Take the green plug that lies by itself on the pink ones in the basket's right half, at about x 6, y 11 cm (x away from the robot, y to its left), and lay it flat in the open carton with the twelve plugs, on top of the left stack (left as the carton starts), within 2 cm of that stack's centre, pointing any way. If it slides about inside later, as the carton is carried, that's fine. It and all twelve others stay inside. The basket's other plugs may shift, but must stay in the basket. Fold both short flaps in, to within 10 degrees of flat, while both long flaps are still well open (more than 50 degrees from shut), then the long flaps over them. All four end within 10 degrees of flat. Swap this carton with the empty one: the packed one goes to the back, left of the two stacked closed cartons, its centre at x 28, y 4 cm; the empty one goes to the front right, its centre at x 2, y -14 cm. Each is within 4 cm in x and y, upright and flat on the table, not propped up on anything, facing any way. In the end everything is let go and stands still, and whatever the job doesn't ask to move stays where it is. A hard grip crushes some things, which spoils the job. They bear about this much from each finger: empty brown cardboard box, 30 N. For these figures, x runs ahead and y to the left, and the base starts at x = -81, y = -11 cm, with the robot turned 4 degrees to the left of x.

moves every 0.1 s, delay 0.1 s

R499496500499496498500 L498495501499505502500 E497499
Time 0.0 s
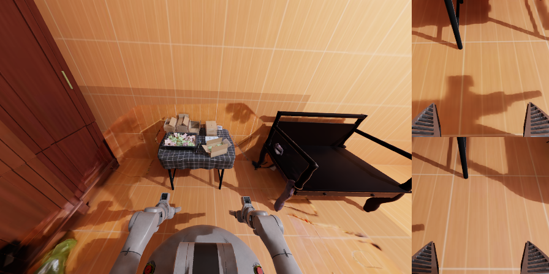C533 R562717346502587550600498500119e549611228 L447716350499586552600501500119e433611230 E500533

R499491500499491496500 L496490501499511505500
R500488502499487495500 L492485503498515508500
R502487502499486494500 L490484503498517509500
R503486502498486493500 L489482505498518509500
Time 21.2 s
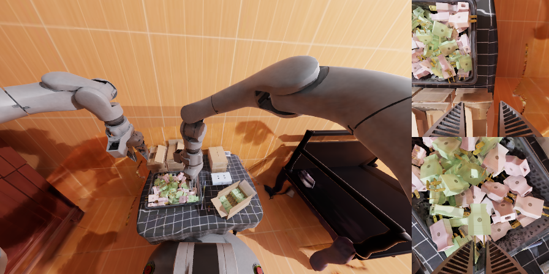C533 R490638342496600495540506592014e556518319 L423610359501596527401505485046e380518270 E500533

R531469497501483507500
R530474495501483507500e553474490
R529474496501482508500e552475486
R531474496501482508500
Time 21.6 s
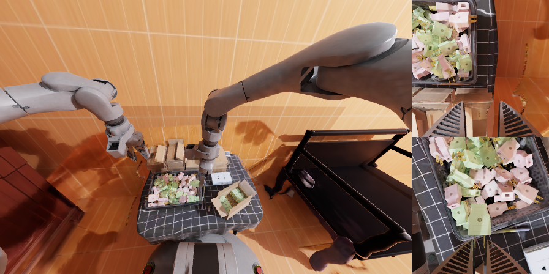C533 R503629340489599494513507599014e576508315 L423610359501596527401505485046e380518270 E500533

R530474496501482508500
R530474496501482507500
R530474496501483507500
R530474496501483508500
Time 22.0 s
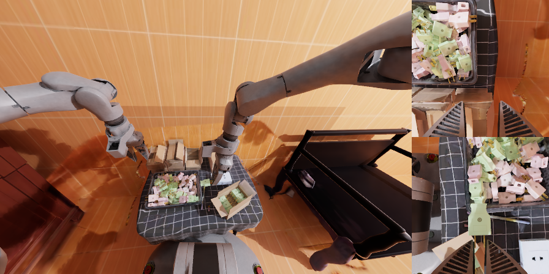C533 R515621338483598492489507599014e593502308 L423610359501596527401505485046e380518270 E500533

R530474496501482508500
R530473496501482508500
R530473497501482507500
R527475498501484507500
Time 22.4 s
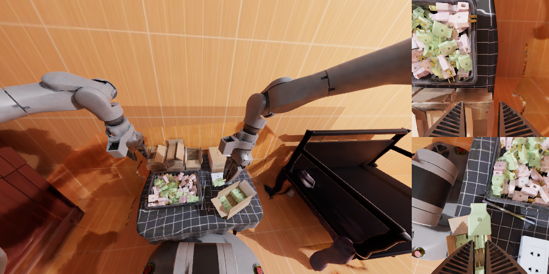C533 R529612334476596485460504592014e610501295 L423610359501596527401505485046e380518270 E500533

R525477499502485506500
R515486501502492504500
R505493503
R502498503
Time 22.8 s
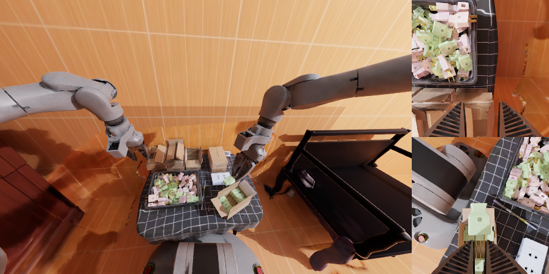C533 R535606333472595484449500586014e617503288 L423610359501596527401505485046e380518270 E500533

R502499502
R502499502
R502499502
R501499501
hold
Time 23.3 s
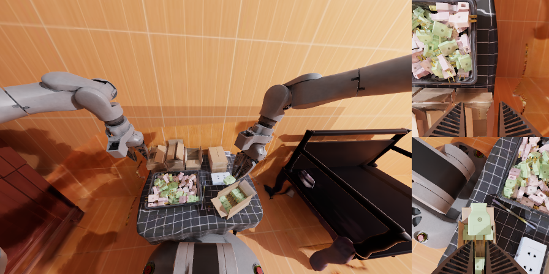C533 R535606333473595484449500586014e617503288 L423610359501596527401505485046e380518270 E500533

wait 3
R501510503e499504504
R503535509499501501500e498516510
R506567510e497530517
R509590503498500502500e497541519
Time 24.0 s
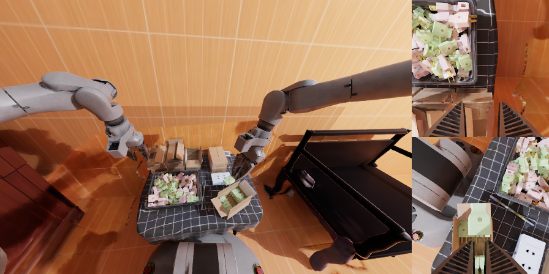C533 R536614337472595485449498586014e617507290 L423610359501596527401505485046e380518270 E500533

R510597491497500502500e497546516
R510586482496499502500e498542512
R506559481496499501500e498530507
R502528488e499514504
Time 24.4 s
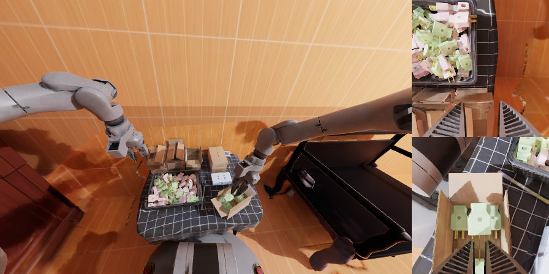C533 R541649334470594482449500586014e616522295 L423610359501596527401505485046e380518270 E500533

R499508496
R498502500
R498502499
R498502499
R498501499
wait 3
R499501500
R500502500
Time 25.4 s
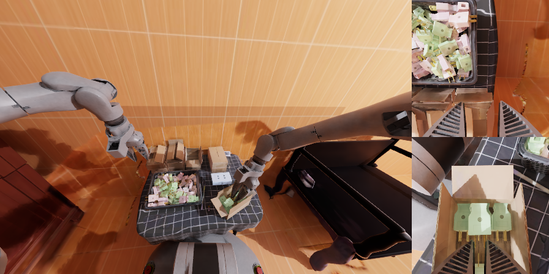C533 R541651333470594481449501586014e616524296 L423610359501596527401505485046e380518270 E500533

R500502500
R500502501
R500503501
R500502501
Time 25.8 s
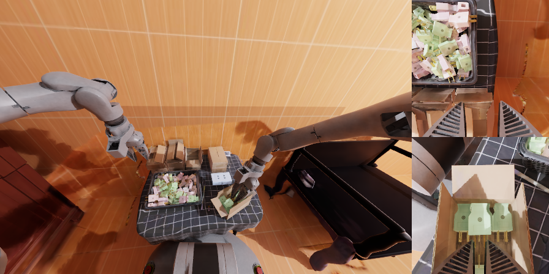C533 R541652333470593481449501586014e616525296 L423610359501596527401505485046e380518270 E500533

R500502501
R500502501
R500502501
R500502501
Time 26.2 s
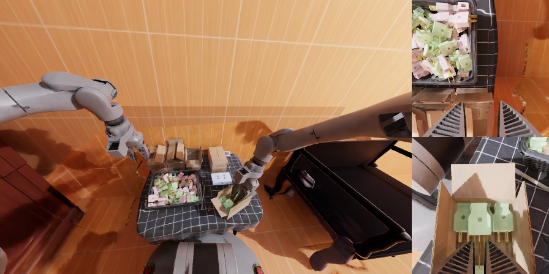C533 R541653333470593481449501586014e615525296 L423610359501596527401505485046e380518270 E500533

R500503501
R500502501
R501502502
R500500500
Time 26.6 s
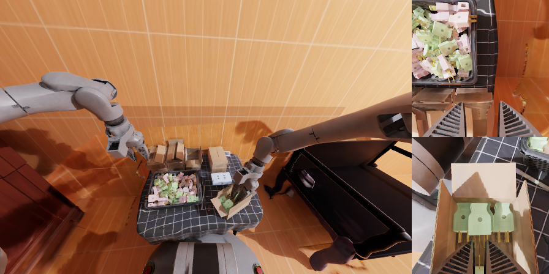C533 R540654333469593481449501586014e615526296 L423610359501596527401505485046e380518270 E500533

hold
R501499501
R502499503
R502499503500500500514
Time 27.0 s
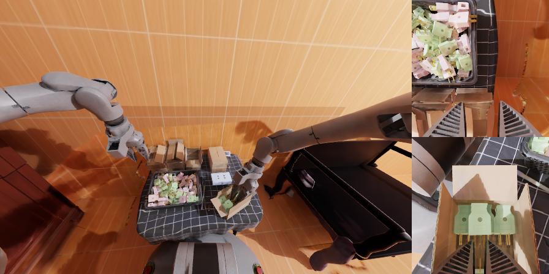C533 R540654332469593481449501586014e615526296 L423610359501596527401505485046e380518270 E500533

R503500503500500500506
R502500502
hold
hold
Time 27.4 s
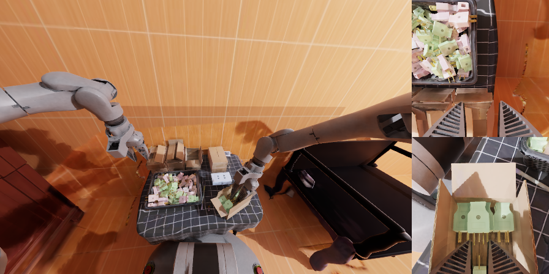C533 R541654333469593481449501586020e615526296 L423610359501596527401505485046e380518270 E500533

hold
hold
R504483503
R508466506
R520461516501501500495
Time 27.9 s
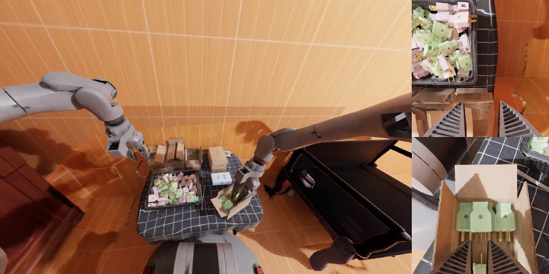C533 R542648334470593480448501585020e617524294 L423610359501596527401505485046e380518270 E500533

R532466522501501500495
R539469527501501500493
R540470527
R540471526501501499495
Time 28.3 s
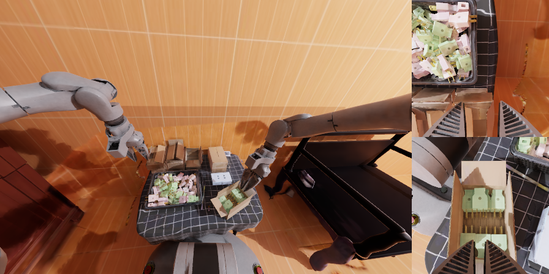C533 R554636341470593480448501586011e619520290 L423610359501596527401505485046e380518270 E500533

R539470526
R537469527
R537469528e496491505
R534472525501501500494e493490508
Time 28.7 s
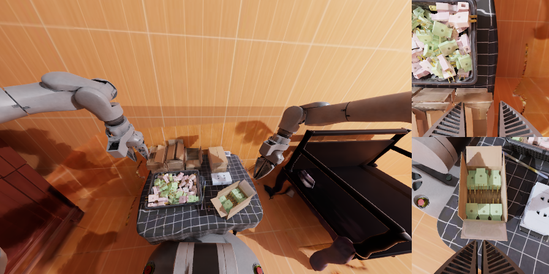C533 R570625350470594481449502586006e620519289 L423610359501596527401505485046e380518270 E500533

R533473524502500499494
R519484514
R505495506
R498499500
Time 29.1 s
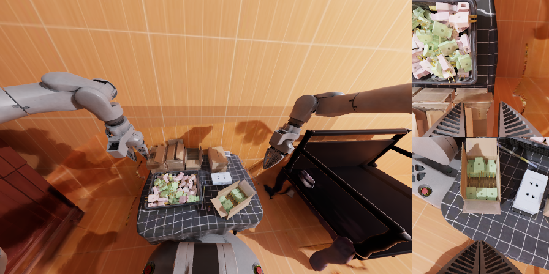C533 R581617357471594482449500586000e619518291 L423610359501596527401505485046e380518270 E500533

R497499500
R497499501
R498499501
hold
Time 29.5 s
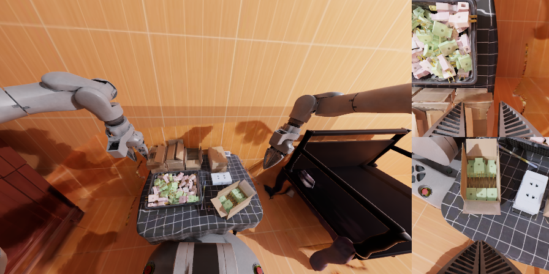C533 R580617357471594482449500586000e619518291 L423610359501596527401505485046e380518270 E500533

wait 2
R496510499e499503503
R487534496e497509505
R479562489499501499500e496517508
R477579480e496522509
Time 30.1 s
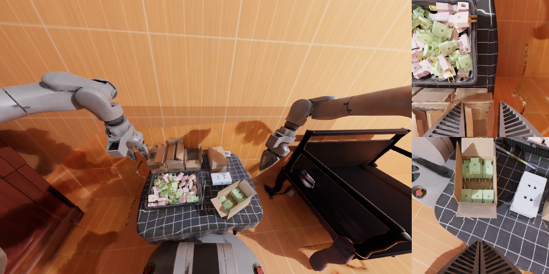C533 R576625357470594484449499586000e618520292 L423610359501596527401505485046e380518270 E500533

R479575476e496522507
R486553480499500499500e498516504
R496525488e500507501
R502509495
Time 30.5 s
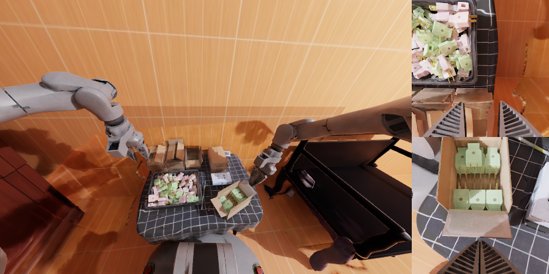C533 R567648350470594483450500586000e617526295 L423610359501596527401505485046e380518270 E500533

R504504499
R505504499
R505504499
R505504499
R503502500
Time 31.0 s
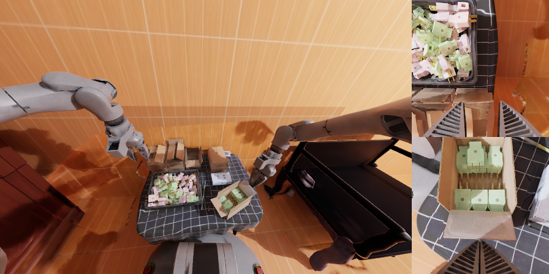C533 R568649350470594483450500586000e617527294 L423610359501596527401505485046e380518270 E500533

R502501500
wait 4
R497498498
R495495497
R495494499
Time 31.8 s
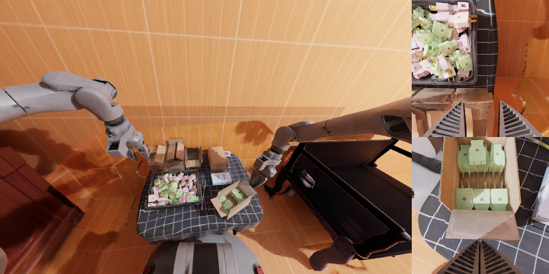C533 R568649349471594482450501587000e617526294 L423610359501596527401505485046e380518270 E500533

R495493500
R494493499
R494494500
R494493500
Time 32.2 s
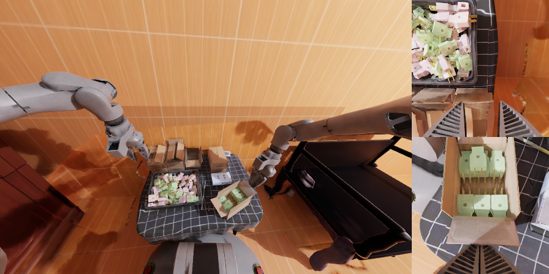C533 R566647348471594482450501586000e617524294 L423610359501596527401505485046e380518270 E500533

R493492498
R494492499
R494492500
R494491499
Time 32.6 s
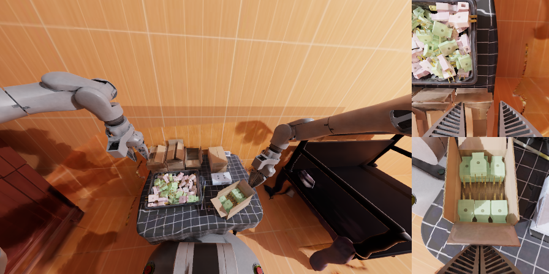C533 R564645347471594482449501586000e618523293 L423610359501596527401505485046e380518270 E500533

R494492499
R494492499
R493492498
R494493499
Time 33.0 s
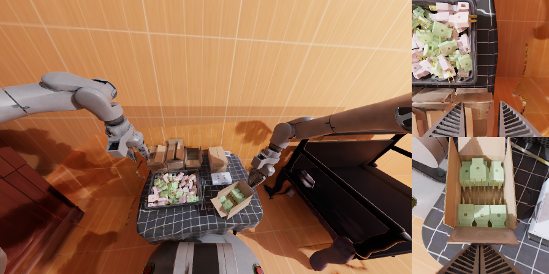C533 R562643346471594483450500586000e618521292 L423610359501596527401505485046e380518270 E500533

R493494498
R492494496
R493495498
R492496499
